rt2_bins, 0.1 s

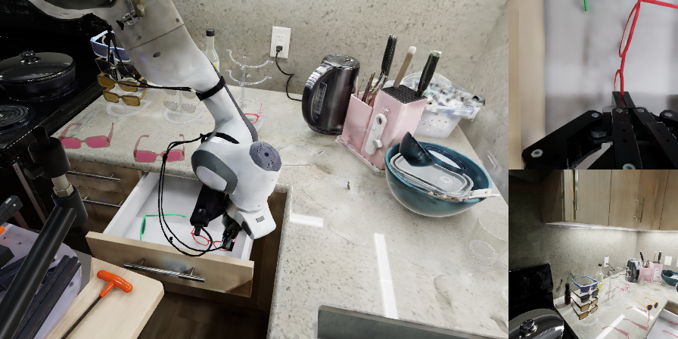R 349 -389 -85, 6 28 -96, 98 16 11, 4. Camera -165 -603 613, 75 22 -63, 32 -95 5

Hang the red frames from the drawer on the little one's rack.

0 128 128 140 128 128 128 255
